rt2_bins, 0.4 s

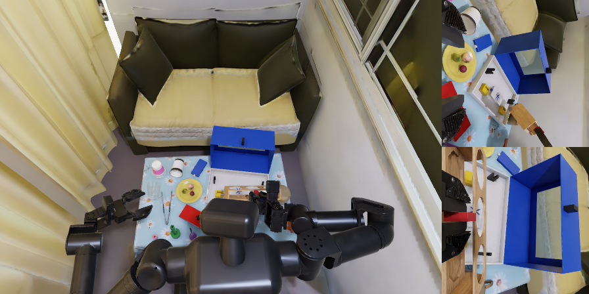R 339 -148 240, 70 14 -70, 4 -99 -16, 12. L 330 346 248, 50 -79 -35, -85 -53 0, 65. Camera -143 45 1392, 54 -3 -84, -5 -100 1

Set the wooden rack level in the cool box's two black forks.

0 144 142 121 131 77 117 255 128 128 128 128 128 128 52
